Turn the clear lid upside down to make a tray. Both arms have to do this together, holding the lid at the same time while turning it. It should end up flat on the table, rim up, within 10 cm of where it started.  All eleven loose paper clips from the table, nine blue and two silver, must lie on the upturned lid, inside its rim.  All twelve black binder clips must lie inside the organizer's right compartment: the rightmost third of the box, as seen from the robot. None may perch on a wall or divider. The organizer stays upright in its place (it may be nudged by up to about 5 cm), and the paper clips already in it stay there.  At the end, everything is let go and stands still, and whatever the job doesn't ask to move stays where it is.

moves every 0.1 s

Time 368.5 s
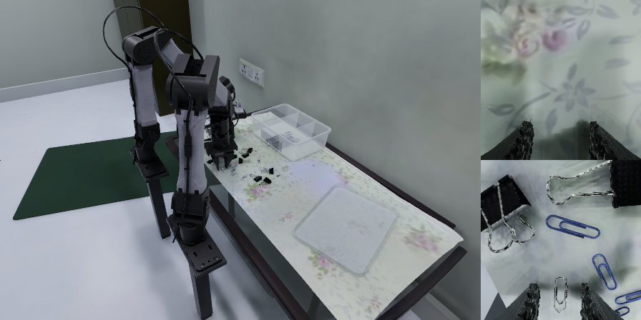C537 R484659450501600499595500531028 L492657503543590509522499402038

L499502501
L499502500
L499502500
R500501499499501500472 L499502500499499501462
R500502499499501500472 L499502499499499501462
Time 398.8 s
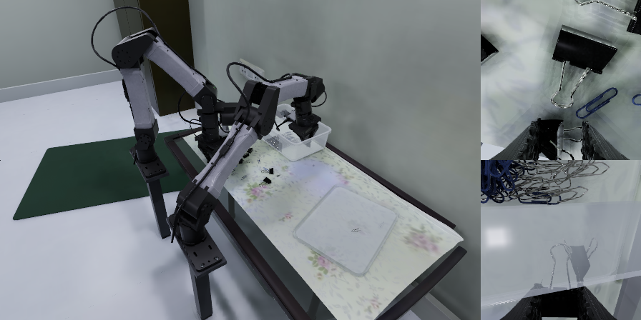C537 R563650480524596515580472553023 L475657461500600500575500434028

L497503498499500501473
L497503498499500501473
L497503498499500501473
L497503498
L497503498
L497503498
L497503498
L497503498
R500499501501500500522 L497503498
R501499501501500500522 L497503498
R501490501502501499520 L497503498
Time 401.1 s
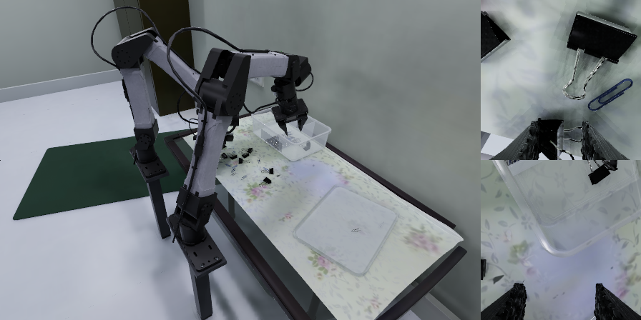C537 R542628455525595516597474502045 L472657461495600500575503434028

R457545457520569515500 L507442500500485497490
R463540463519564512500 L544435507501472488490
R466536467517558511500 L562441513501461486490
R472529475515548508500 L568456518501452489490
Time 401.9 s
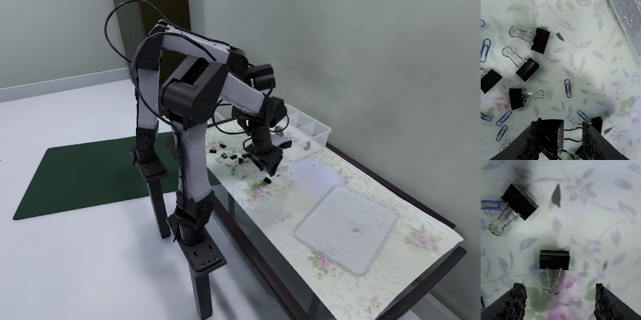C537 R521648431519598510564495424045 L514630469520598507598480499028

R494506500505507501500 L576470522502455488490
R496503502504504500500 L577474519501465487490
R497503502503503500500 L577478517501474487490
R496504501502502501500 L569487514501483488490
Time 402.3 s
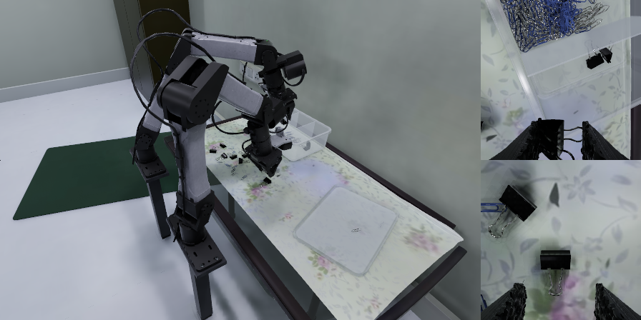C537 R521648431520597511561497421045 L542622474534593514589463529028

R495504501 L562494513501489490490
R496503501 L543513510501492496490
R497502501 L530527509501494501490
L510542506501495508490
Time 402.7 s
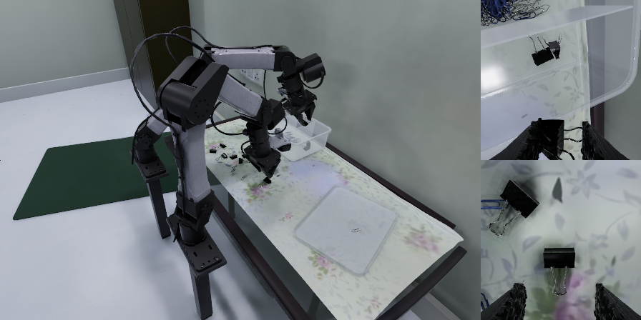C537 R520649431519597512560498420045 L558627476538591515585459533028

L500548505501496511490
L494547504501496511490
L494542504501497510490
L496533504501497508490
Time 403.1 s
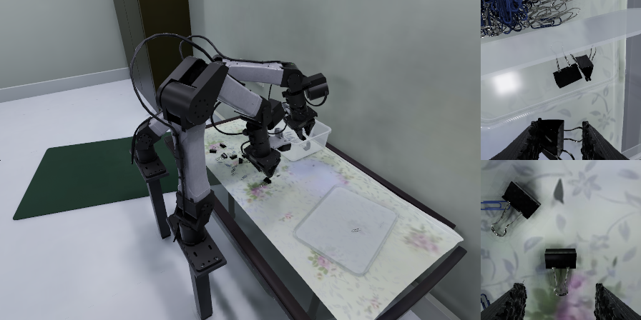C537 R520649431519597513560499420045 L558642476529595515589468533028

L496529504502497507490
L498516504502497504490
L499504504502497502490
L500497504502497501490
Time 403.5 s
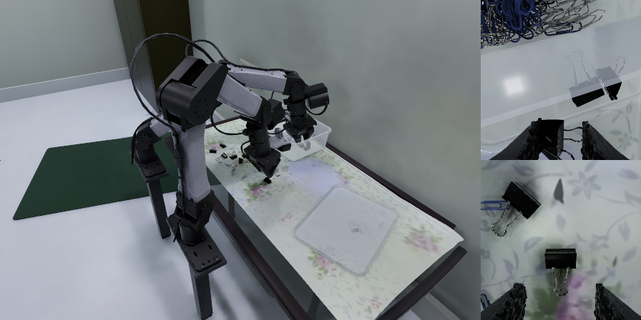C537 R520649431519597513560499420045 L558648476525596515590471534028

L499497504502497501490
L497500504502497502490
L495503503502497502490
L497502503502497502490
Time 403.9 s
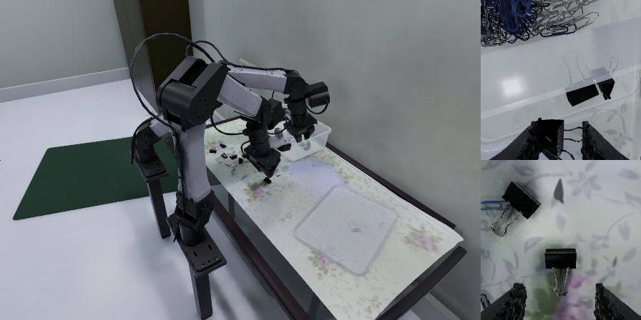C537 R520649431519597513560499420045 L558647477525596516589471534028

L498501502
L499501501
hold
hold
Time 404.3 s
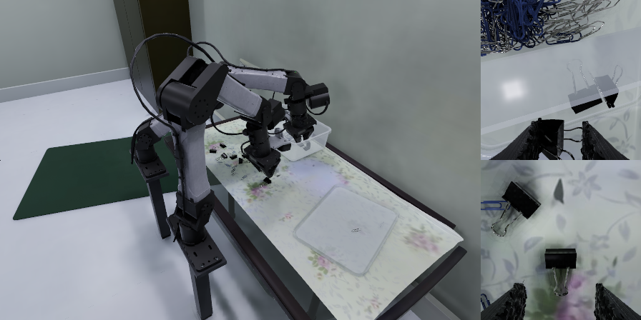C537 R520649431519597513560499420045 L557648478523596517589472536028

L501498499
L501499498
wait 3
R505507505502500499500
R511514511503500497500
R511521510502500498500
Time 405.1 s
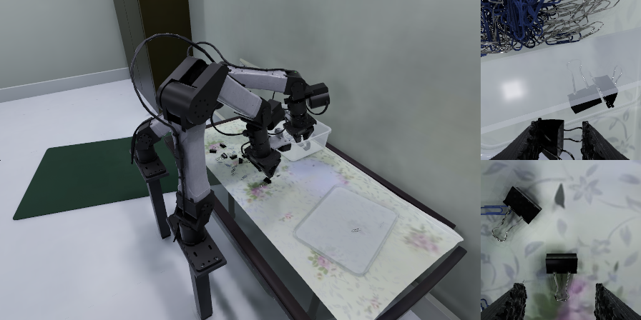C537 R521650432520597514560499420045 L557648478523596518589472536028

R509527507
R505527502499500501500
R504523500498500502500
R505515501
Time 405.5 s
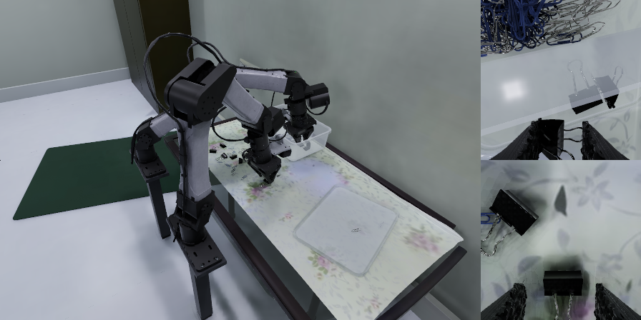C537 R521656433520597513560499420045 L557648478523596518589472536028

R504511501
R503508502
R503508501 L501498500
R503508500 L501498500
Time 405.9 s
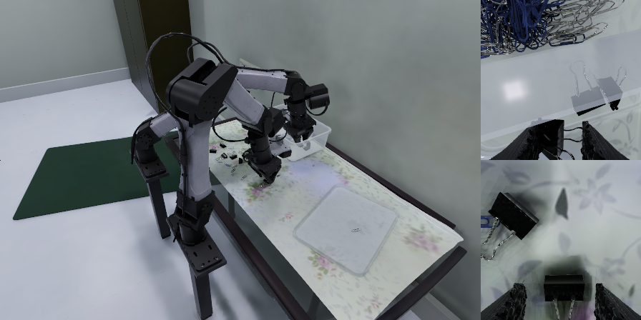C537 R522656433520597514560499420045 L557648478522596517589473536028

R503508500 L501497500
R502507500 L501497500
R502503500 L501497500
R503500500 L501497500
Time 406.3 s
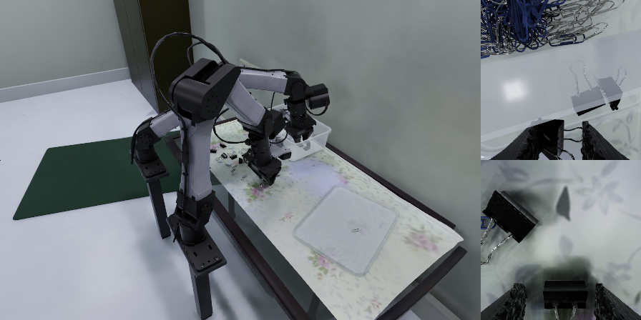C537 R522658433519597513561499421045 L557648478522596517589473536028

R502500500 L501498500
L501498500
L501498500
L501498500
L501497500
L501498500
L501498500
L501498500
L501498500
L501498500
L501498500
L501498500
L501498500
L501498500
L501498499
L501498499
R500500500500500500460 L501498500
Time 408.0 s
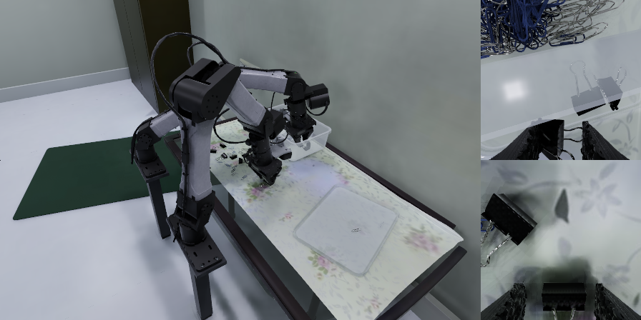C537 R522658434518597514561500421034 L557648478522596517589473536028

R500500500500500500460 L501498500
R500500498499500499476
R500500498499500499477
R500500498499500499477
R500500498499500500477
hold
L501499500500500499514
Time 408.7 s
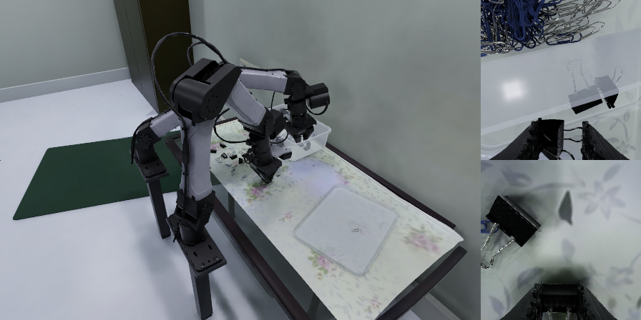C537 R522658434518597514561500421023 L557648478523596518589472536028

L502499500500500499513
L502490500500500497512
L502481500500500495500
L501462500500500492500
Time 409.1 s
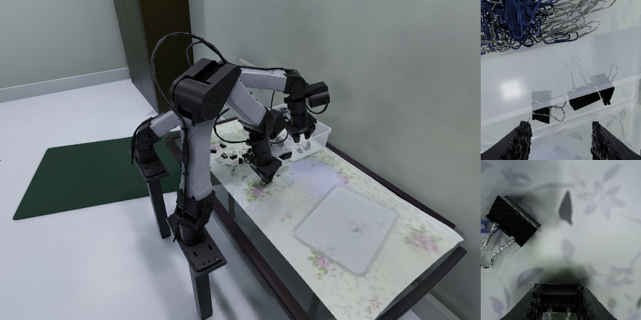C537 R522658434518597514561500421023 L557646478524595518589471536040

L499445500500500489500
R497501495498500501490 L498434500501500487500
R494502491496500502490 L497432499501500487500
R490494487494499504490 L482445495501505494500
